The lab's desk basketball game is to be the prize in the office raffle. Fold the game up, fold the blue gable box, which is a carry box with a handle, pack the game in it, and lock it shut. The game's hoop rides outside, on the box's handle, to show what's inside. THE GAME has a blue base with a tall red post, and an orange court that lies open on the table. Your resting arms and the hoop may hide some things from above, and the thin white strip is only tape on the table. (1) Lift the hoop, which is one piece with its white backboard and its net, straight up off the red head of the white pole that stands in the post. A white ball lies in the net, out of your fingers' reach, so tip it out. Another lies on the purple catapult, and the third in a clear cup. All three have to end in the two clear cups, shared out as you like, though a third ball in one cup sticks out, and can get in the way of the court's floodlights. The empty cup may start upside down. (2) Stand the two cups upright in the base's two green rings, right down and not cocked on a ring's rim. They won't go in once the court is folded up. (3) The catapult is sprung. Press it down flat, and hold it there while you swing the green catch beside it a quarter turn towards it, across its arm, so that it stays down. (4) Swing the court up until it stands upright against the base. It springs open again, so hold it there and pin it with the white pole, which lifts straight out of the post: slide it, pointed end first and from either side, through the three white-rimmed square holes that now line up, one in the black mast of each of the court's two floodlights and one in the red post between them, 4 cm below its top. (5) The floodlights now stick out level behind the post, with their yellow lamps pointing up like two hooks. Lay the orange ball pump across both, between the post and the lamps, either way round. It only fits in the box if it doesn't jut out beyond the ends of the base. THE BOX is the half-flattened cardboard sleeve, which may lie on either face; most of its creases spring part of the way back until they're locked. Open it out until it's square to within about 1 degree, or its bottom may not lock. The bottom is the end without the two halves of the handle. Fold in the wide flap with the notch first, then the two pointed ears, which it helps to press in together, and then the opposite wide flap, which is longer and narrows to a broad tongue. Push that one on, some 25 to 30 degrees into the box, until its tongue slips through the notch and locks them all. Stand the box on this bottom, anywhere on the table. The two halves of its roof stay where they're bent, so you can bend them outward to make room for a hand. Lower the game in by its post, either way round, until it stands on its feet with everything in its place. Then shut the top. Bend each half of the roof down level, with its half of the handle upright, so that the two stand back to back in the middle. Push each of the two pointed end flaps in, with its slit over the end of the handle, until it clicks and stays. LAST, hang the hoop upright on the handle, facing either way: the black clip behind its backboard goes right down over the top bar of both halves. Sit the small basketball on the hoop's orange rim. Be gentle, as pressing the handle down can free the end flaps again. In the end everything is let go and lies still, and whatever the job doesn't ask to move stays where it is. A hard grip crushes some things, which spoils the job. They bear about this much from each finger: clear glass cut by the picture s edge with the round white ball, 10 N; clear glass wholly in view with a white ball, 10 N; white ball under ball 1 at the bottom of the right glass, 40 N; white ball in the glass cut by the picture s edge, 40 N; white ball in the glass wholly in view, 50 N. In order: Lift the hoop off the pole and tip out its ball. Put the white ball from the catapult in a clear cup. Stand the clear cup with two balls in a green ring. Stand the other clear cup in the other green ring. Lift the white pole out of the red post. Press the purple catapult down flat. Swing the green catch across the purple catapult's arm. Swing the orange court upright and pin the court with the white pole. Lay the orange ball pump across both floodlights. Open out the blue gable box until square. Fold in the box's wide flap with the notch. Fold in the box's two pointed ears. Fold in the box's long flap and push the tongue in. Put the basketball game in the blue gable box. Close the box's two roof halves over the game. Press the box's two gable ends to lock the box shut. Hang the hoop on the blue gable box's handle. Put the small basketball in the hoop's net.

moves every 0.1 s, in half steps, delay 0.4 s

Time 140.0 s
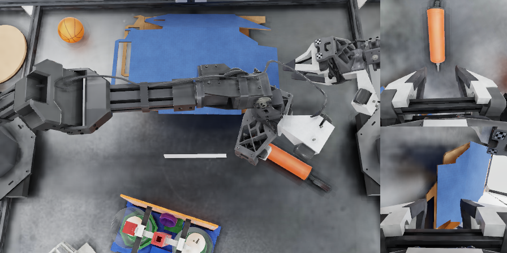C573 R546673336417556504556583503048 L534680296522596484445498417051

R500516494491504501500 L508478494
R501516492489502501500 L506480494
R501518490489502501500 L508478496
R499516489489502501500 L508478494
R501510492492502499500 L506482496
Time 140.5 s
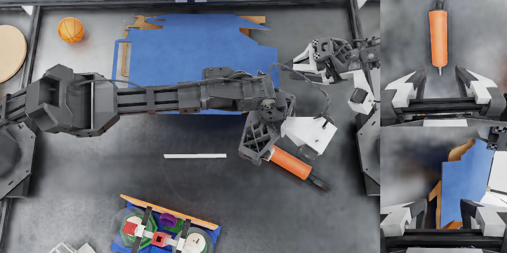C573 R545675337417555504556583503048 L535682296522596483445498417051

R502508492 L504486495
R502506492 L501490496
R502504494 L502490494
R501504496 L500492494
L501492496
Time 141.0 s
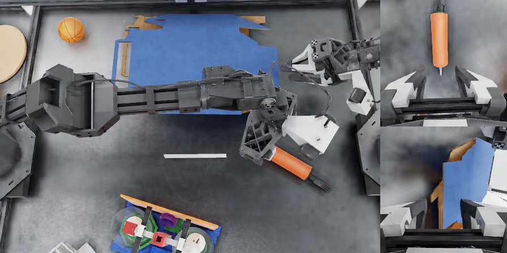C573 R545677337417555503555583500048 L536681296523596483445498416051

L501496498
L500494500
L501494503
L502492501
L500494500
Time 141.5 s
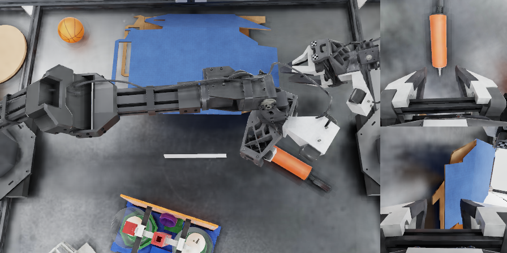C573 R545677336417556502556583499048 L536680295523596483445498416051

L501494503
L502492501
L500496500
L500496500
L500496500
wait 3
L499518502
L501534503
L499532502
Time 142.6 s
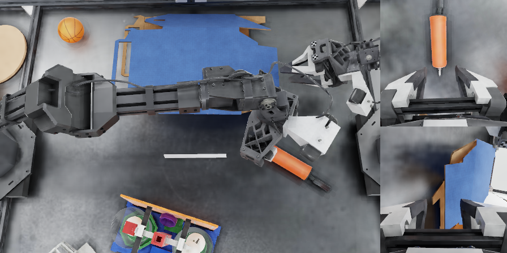C573 R545677336417556502556583498048 L536679295523596483445499416051

L499538502
L497542501
L497544503502502501500
L495544503
L495540503
L497534503
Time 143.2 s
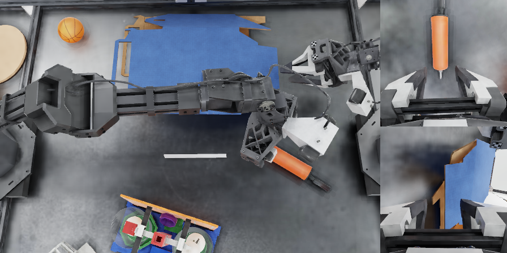C573 R545677336417556502556583498048 L537682295525595483446500416051

L495534503
L495536503
L495536503
L495534503
L493534502
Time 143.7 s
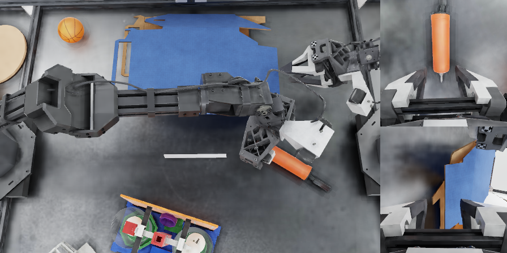C573 R545677336417556502556583498048 L537686295526595484446500416051

L493532502500500506492
L491536501500502506492
L491536501500502506492
L493532502
L495522503
